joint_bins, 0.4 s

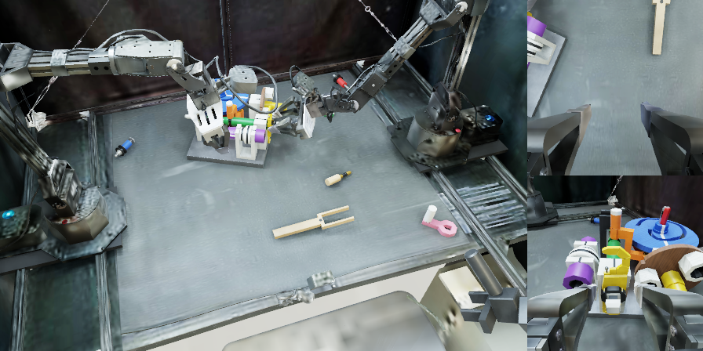R joints -8 4 52 32 -36 -22, 123 -48 102, 42 81 -41, 90 -44 5, 42. L joints -11 -13 14 3 71 -11, -53 125 239, -1 -32 -95, -100 1 1, 46. Camera -712 228 864, 64 -19 -74, -29 -96 0

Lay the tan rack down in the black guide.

131 114 137 136 131 121 177 119 161 118 131 109 118 194
